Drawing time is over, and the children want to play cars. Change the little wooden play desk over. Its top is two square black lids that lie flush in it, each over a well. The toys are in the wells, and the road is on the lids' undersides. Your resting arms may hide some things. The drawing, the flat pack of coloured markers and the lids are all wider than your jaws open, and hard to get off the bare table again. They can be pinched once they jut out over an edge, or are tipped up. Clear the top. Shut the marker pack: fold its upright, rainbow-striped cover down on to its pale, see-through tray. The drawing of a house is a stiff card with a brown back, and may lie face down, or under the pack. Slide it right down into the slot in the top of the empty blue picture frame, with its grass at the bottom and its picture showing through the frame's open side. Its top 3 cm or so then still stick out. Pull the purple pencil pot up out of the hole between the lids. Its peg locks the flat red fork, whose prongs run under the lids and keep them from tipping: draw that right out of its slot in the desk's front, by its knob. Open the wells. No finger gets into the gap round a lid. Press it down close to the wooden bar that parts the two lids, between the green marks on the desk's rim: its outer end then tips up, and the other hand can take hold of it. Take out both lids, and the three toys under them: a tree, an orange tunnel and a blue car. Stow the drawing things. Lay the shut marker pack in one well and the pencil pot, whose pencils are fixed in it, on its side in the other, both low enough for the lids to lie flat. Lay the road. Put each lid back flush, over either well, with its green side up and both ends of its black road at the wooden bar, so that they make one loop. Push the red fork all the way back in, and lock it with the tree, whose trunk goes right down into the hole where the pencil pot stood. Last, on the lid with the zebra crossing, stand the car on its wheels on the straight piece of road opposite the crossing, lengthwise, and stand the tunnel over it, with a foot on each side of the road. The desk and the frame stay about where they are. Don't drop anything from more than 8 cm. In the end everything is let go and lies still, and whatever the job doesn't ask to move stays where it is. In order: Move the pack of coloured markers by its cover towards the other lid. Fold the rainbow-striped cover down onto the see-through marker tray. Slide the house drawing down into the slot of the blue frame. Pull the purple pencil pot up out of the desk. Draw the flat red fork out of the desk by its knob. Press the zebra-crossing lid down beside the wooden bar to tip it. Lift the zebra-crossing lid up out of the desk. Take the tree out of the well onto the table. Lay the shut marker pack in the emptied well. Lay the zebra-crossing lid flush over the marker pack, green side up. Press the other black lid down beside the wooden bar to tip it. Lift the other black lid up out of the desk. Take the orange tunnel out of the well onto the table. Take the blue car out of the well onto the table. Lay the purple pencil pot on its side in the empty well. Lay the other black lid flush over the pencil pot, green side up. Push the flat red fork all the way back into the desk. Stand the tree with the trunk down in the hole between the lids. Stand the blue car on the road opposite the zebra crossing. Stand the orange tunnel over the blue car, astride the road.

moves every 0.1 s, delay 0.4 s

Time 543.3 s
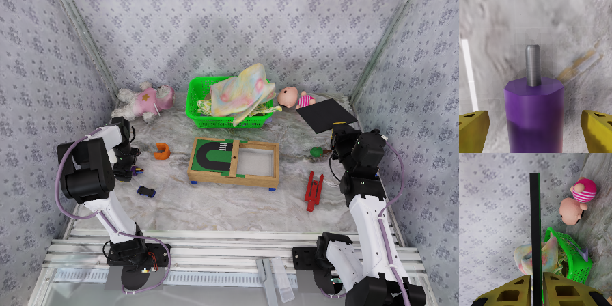C556 R578648376502524597516596476006 L395713372487599501502499600069

L500500500500500500460
L500500500500500500463
L500500500500500500463
L500500500500500500463
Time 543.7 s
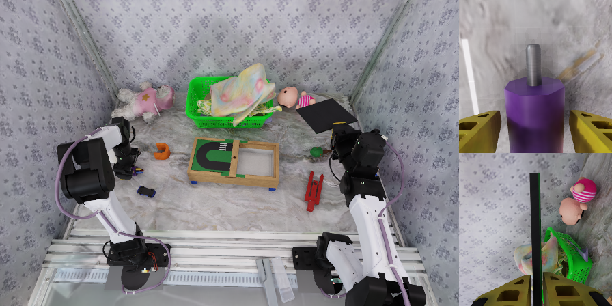C556 R578648376502524597516596476006 L395713372487599501502499600045

hold
hold
hold
hold
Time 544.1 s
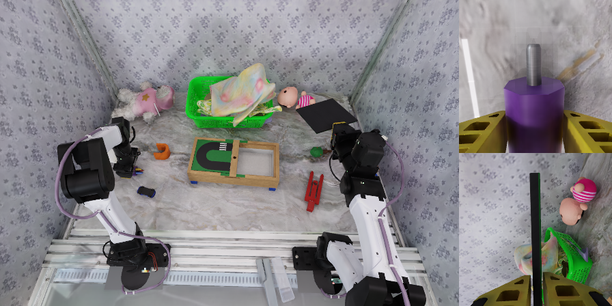C556 R578648376502524597516596476006 L395713372487599501502499600038

L500496500
L500492500
L501478500
L501463500
L508450510501504500490
L515442521502508501490
L524445525503511502490
L532454524501514502490
L534465519499515502490
L524475512497511502490
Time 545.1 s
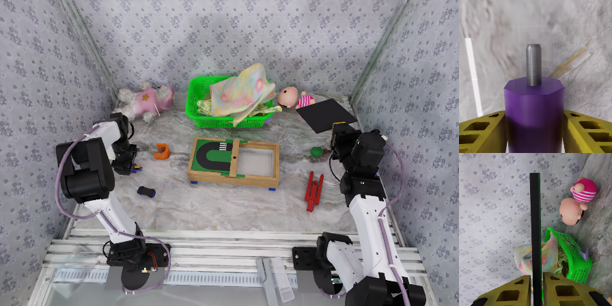C556 R578648376502523597516596477006 L395707374488599500502500600038

L524477512498511503490
L527475512498511503490
L533471517500513504490
L527473514500511504490
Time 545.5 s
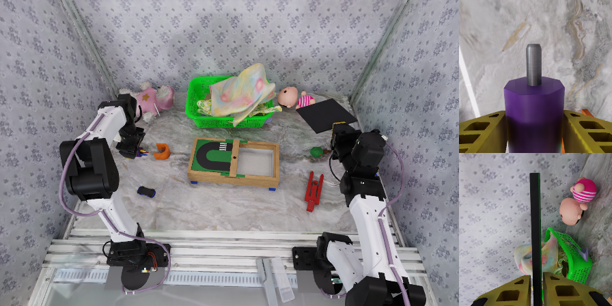C556 R578648376502523597516596477006 L405694384488599507516495599038

L526475511500511504490
L527476509500511505490
L533474511500513505490
L528476509501511505490
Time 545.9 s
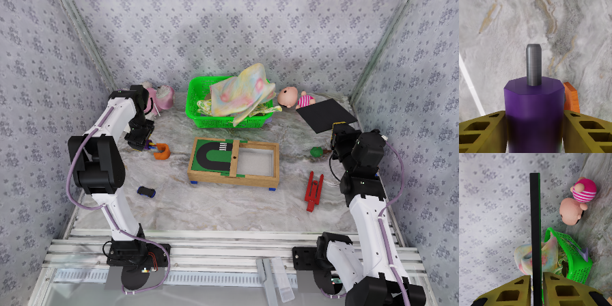C556 R578648376502523597516596477006 L414689389488599509527495596038

L528478509501511505490
L528481508501511506490
L534481511502513506490
L529483508502511506490
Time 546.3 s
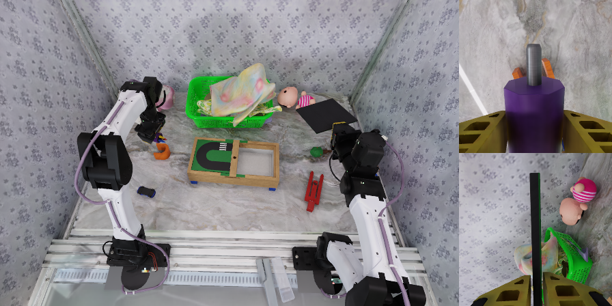C556 R578648376502523597516596477006 L425684394489599511539494592038

L530483506503511505490
L530483506503511506490
L536482508504512506490
L531484507504510505490
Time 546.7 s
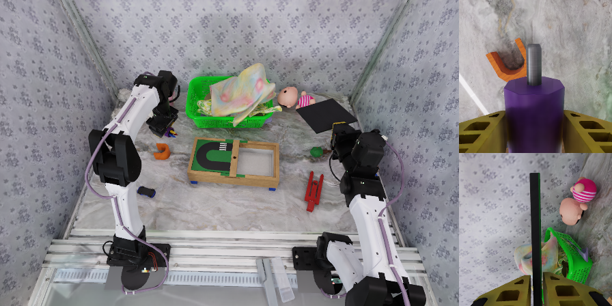C556 R578648376502523597516596477006 L436681398490599514549493587038

L531486503503510505490
L531486501503510505490
L537484502504512505490
L532486500504510505490
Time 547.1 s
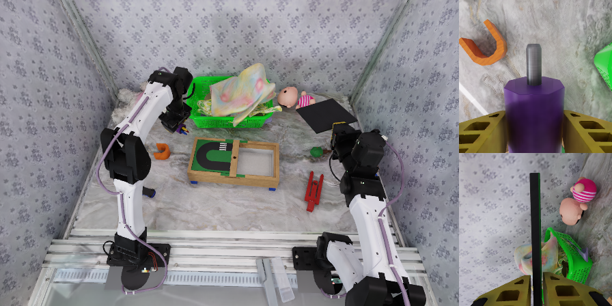C556 R578648376502523597516596477006 L448678400491598518559491580038

L532486497504510505490
L532487495504510505490
L537486495505512505490
L531487495505510504490
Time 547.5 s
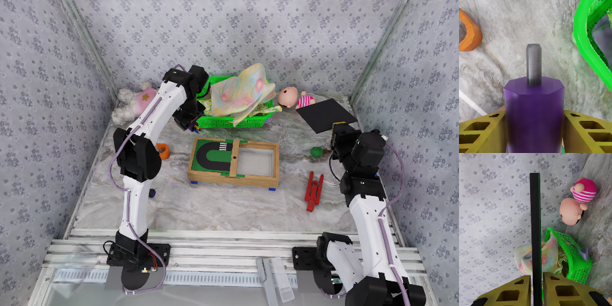C556 R578648376502523597516596477006 L460676401493598520568490573038

L532490492505510504490
L532492490505510504490
L537492490506512504490
L532492492505510504490
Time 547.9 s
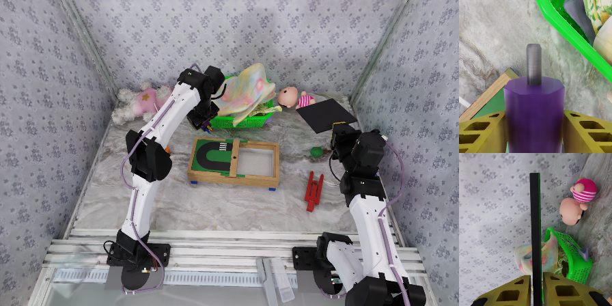C556 R578648376502523597516596477006 L473675400495597523576488564038

L532494490505510504490
L530496488505510504490
L533499484505511505490
L529499487505510504490
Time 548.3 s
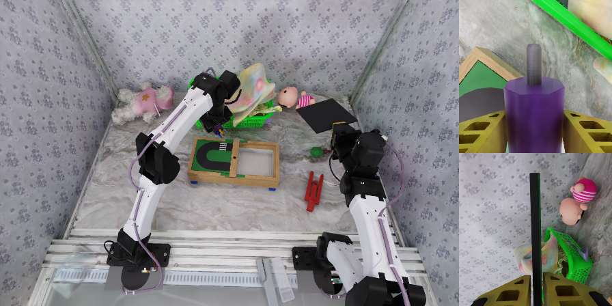C556 R578648376502523597516596477006 L484675395497597525583488555038

L531502486505510504490
L531502486506510503490
L535503484506511503490
L532502487506509502490
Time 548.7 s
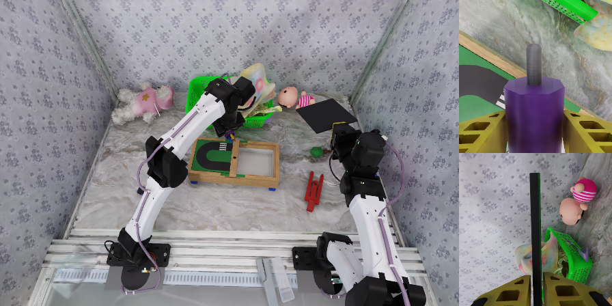C556 R578648376502523597516596477006 L495676390499596526588489545038

L533501487507509501490
L534501486508510501490
L537502484508511501490
L531501487507509501490
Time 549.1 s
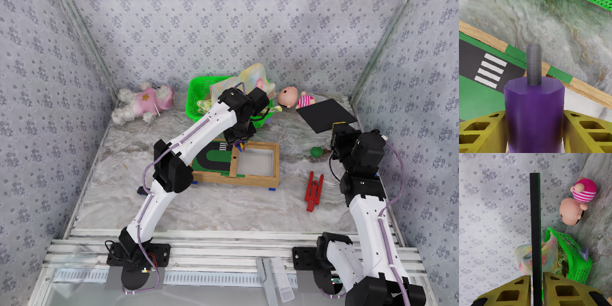C556 R578648376502523597516596477006 L504679383499597525593491535038

L527510489506508502490
L523517492505506502490
L517521498504504503490
L513522501504503503490
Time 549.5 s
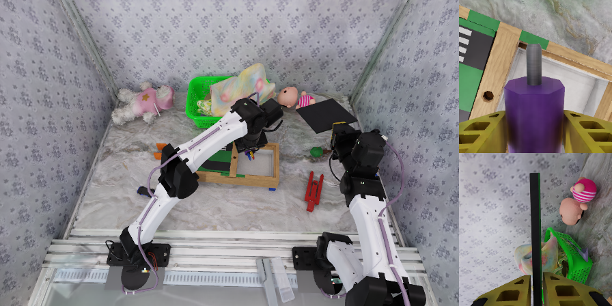C556 R578648376502523597516596477006 L514682375502596527596492525038

L509522504503502503490
L506521505503501503490
L507517505503501503490
L506512505503501502490
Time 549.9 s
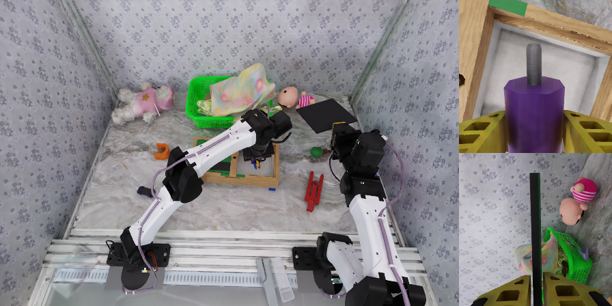C556 R578648376502523597516596477006 L519689371500597525598495519038

L505509504504501502490
L505505504504501501490
L505505504504501500490
L505505504504501501490
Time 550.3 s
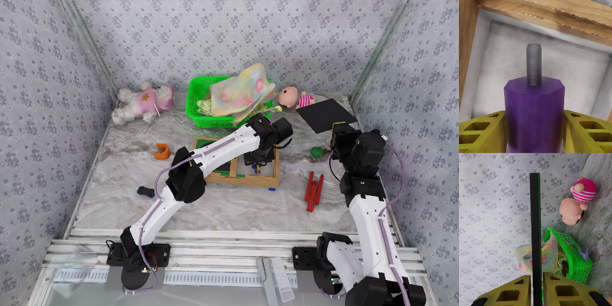C556 R578648376502523597516596477006 L520696371497597523598499518038

L504506503504501501490
L504504503504501500490
L504505503504501500490
L505500503505501500490
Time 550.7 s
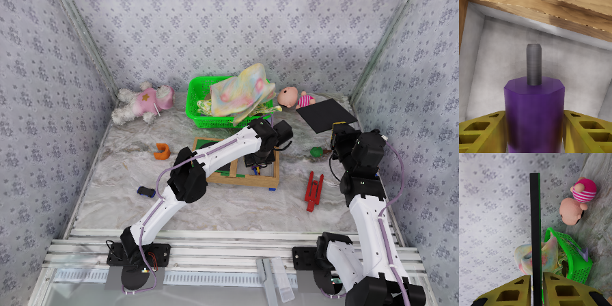C556 R578648376502523597516596477006 L520700371496597522598500518038

L506494505505501499490
L506493505505501499490
L506493505505500499490
L506493504505500499490
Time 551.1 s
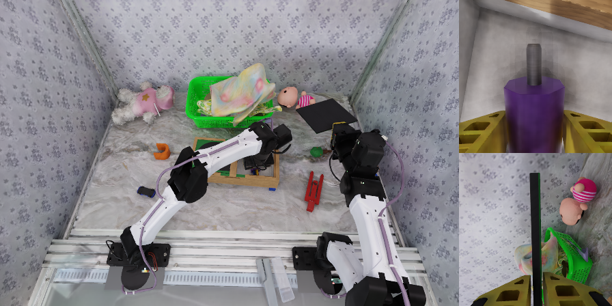C556 R578648376502523597516596477006 L519704371494598521598502518038

L506493505505500499490
L506493505505500499490
L506493504505500499490
L504495502503500499490
L502497500
L500498500
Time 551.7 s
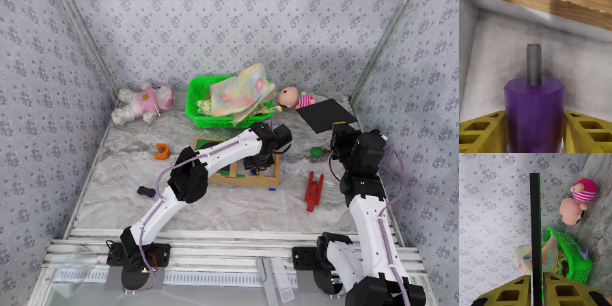C556 R578648376502523597516596477006 L520703371495597522598501518038

hold
hold
L500499500500500500517
L500499500500500500517
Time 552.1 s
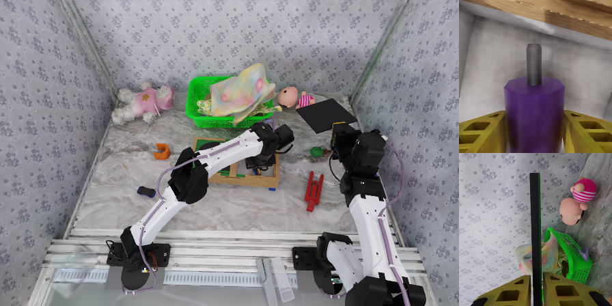C556 R578648376502523597516596477006 L521702372496597525599500517038

L499499500500500500515
hold
L498501499
L499501499
L498498499
L499495499
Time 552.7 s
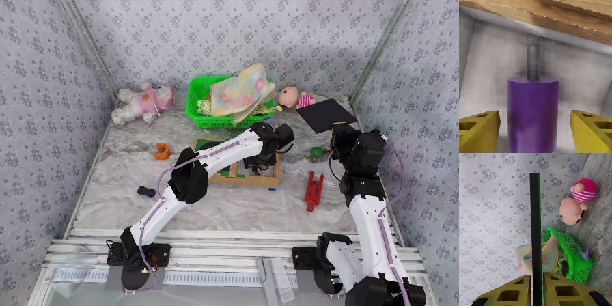C556 R578648376502523597516596477006 L521702372496596526598499517053

L499482499501500498500
L499470499502500497500
L498458501503501494500
L501443505505503488500
L506437522503510479500
L513429537502517469500
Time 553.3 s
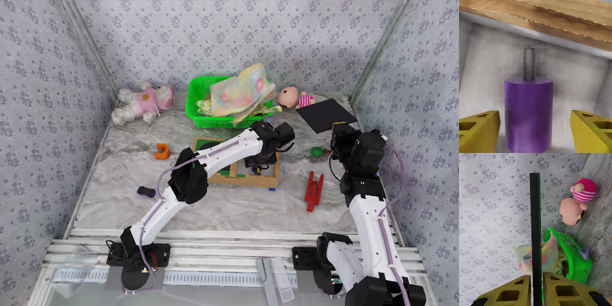C556 R578648376502523597516596477006 L522700373498596527598498517053

L516424552504524463500
L517422558508528460500
R497495501500498497495 L514418548511530462500
R493489501500497495495 L513411535514530462500
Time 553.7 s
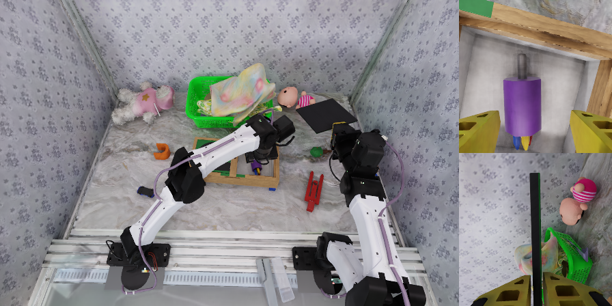C556 R578648376502523597516596477006 L523691375507596529598489513053

R481474502501492485495 L497410511505516465500
R470460503502487476495 L480413491494502469500
R458467503503481466495 L464414473482489472500
R455484501503480460495 L454420461473480475500
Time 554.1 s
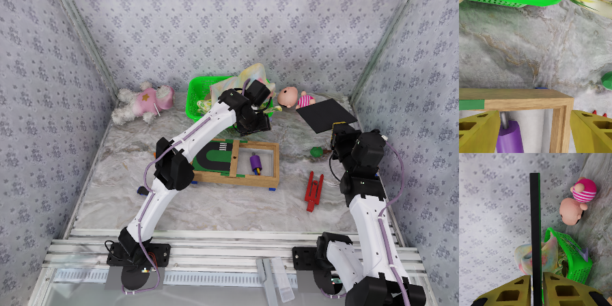C556 R578648376502523597517596477006 L522677395539588527591460498053

R453506499503480455496 L448434451465476477500
R453514498504481453496 L447446445459473479500
R454512496509481452496 L448455440457472480500
R455509494513481452496 L451457438456472480500
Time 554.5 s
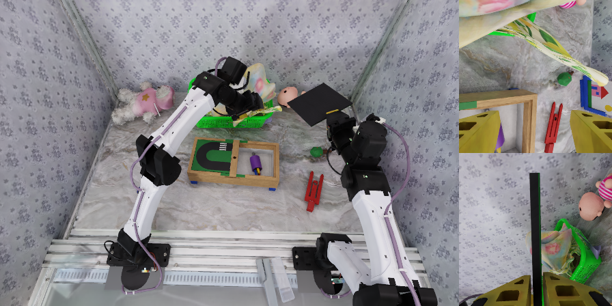C556 R567635377491517598540591488006 L514656397559577524579438503053

R456509492516481453496 L463466440467481483500
R456509490518481454496 L475472445479489485500
R456509488521481455496 L490483455491499489500
R456510486523480456496 L499487468500504491500
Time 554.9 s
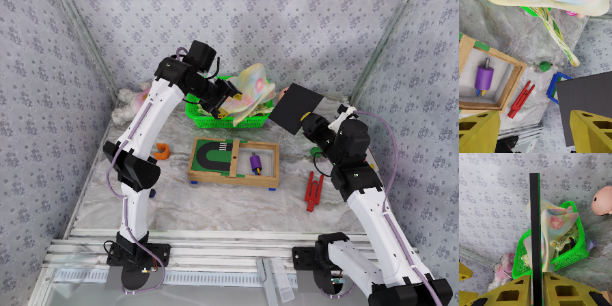C556 R548637375474519595575566507006 L495641387565574519561435546053

R456510484526480457496 L504487484504505491500
R456511482527481458495 L506486493504504491500
R457512480529481459495 L507484495504504491500
R459513478531481461495 L506483494504504492500
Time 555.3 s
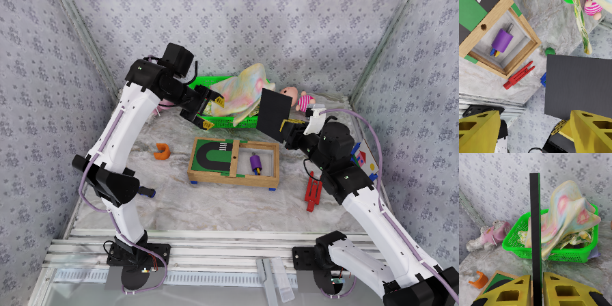C556 R531639369458517589589526537006 L485636373567573513548443567053

R464527479530483464496 L506484493503504492500
R467540480530484468495 L505484492503504492500
R475543485524488474495 L504485493503503493500
R483536490520492481495 L503488494502502495500
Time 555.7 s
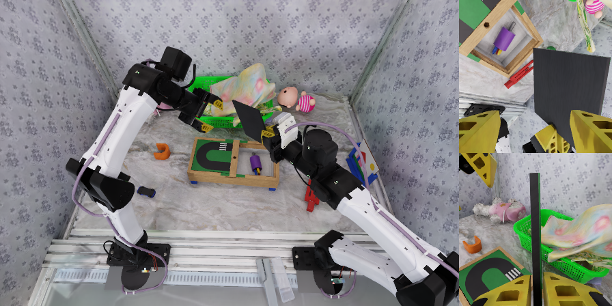C556 R515643360443515580578480559006 L484637372568572514548443566053

R491515497515497490496 L502493497501502497500
R496501500511499496495
R498497503507501499495 L501502501
R499499503505501499495 L501502501
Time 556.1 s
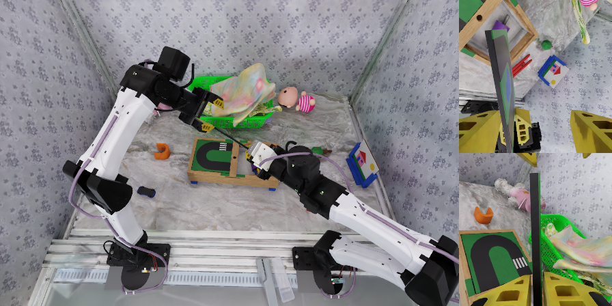C556 R505657352432518571553445564006 L485634370572568513546439564053

R499502502503501499495 L500503502
R499505502 L500503502
R500506501 L500502502
R500505501 L500502502
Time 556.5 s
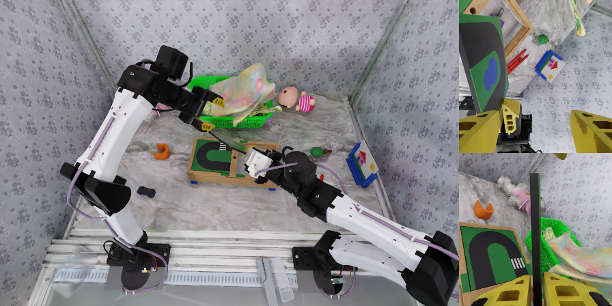C556 R504658352431515571548436560006 L486633369574566513546437563053

R500502500 L500502502
L500502502
L500502502
L500502502
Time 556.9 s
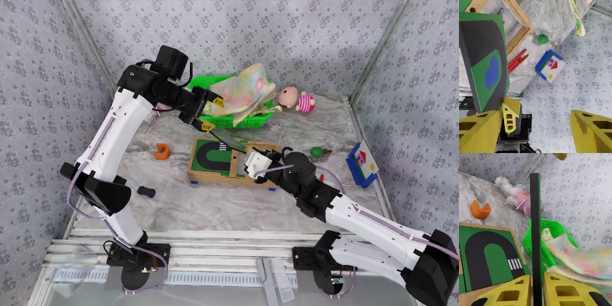C556 R504659352431514571547434558006 L486633369574566513546437563053

L500503501
L500503500
L499502499
L499502500
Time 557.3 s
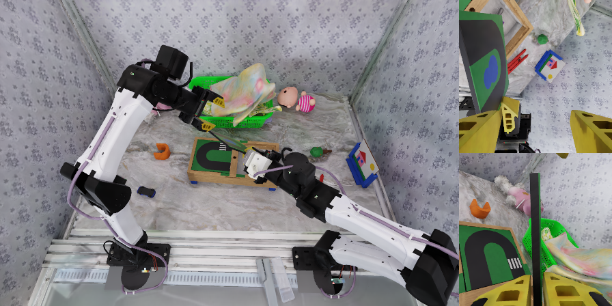C556 R504659352432514572547434558006 L486632370574566513546437563053

L497506497
L495510493
L490520486
L485520480501500499500
L485513479505500496500
L488505483508500495500
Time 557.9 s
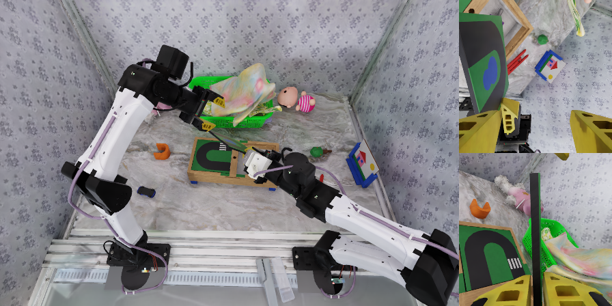C556 R504659352432514572547434558006 L486634370573567512546438563053

L494499491508500494500
L504500498507501495500
L509501502506501495500
L509501501505500496500
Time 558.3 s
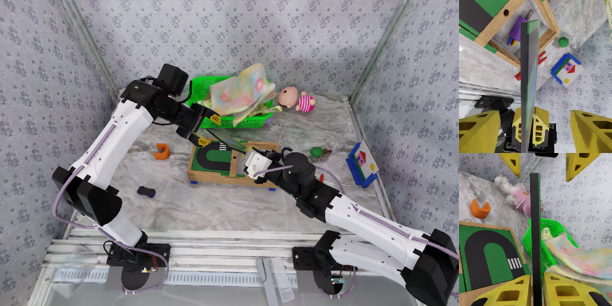C556 R504659352432514572547434558006 L482645363570571507549444567053

L509500500504500496500
L511498499504500496500
L510498499503499497500
L510500499502499497500
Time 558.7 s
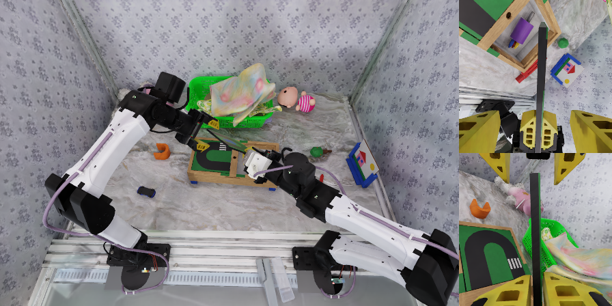C556 R504659352432514572547434558006 L481648363572569509548441565053

L508500499502498497500
L507502499501498498500
L507503500
L506500500502498499500
